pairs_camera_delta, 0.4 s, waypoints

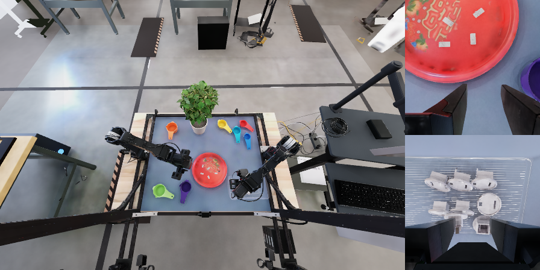R 260 330 935, 2 40 92, -100 3 1, 44. L -97 209 904, 44 49 75, -29 87 -40, 30. Camera 1035, 0 -43 -90

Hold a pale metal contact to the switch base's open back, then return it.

R: position x=+0 y=+0 z=+0 rotation rx=+0.0 ry=+0.0 rz=+0.0 grip=+1 | L: position x=-7 y=-4 z=-4 rotation rx=-0.5 ry=+0.4 rz=-0.3 grip=+1
